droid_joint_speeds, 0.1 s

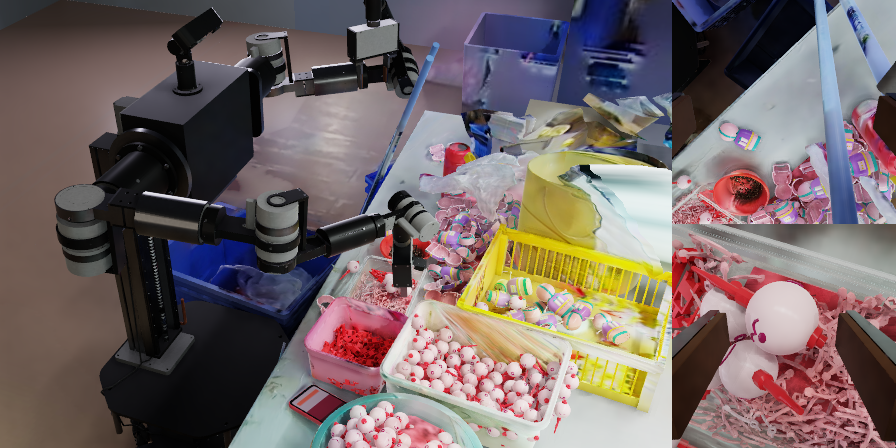R joints -4 99 -1 -44 96 75 37, 561 -15 72, 1 25 -97, 27 -93 -24, 44. L joints -5 63 -68 -110 -138 150 108, 306 495 360, 2 1 -100, 66 75 2, 74. Camera 921 -1469 1271, -29 77 -56, 94 35 0

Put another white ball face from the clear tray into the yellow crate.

[-0.07, 0.04, -0.02, 0.06, -0.03, -0.05, -0.02, 0.41, 0.00, 0.00, 0.00, 0.00, 0.00, 0.00, 0.00, 0.00]
